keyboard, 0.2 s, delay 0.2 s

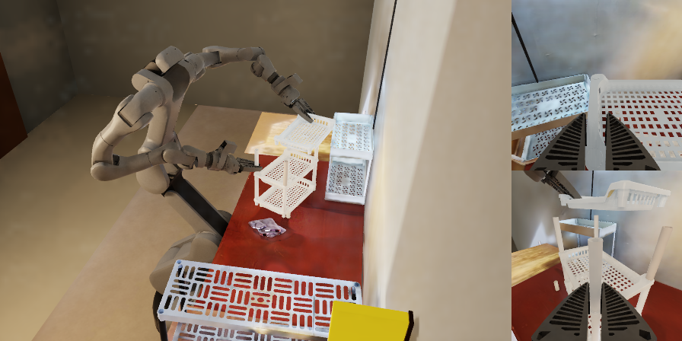R 10 1111 1655, 85 39 36, 40 -1 -92, 20. L 257 969 1845, 70 61 -38, -48 0 -88, 34. Camera 1398, 0 56 83, 100 0 0

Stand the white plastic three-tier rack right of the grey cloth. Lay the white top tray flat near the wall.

R> a9 r1 s28 e1 x20 L> d15 s26 q1 x34
